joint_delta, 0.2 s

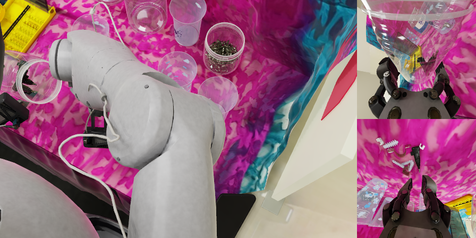R joints 8 -117 -53 -57 -113 -34 -38, 347 124 53, 2 -1 -100, -44 90 -1, 23. L joints 126 -65 -80 -102 121 37 5, 298 325 104, 99 9 -10, -3 -59 -81, 98. Camera 136 -182 946, 28 15 -95, 48 -88 0

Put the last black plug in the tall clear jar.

R493509514502488495494501 L500500500500500500500459
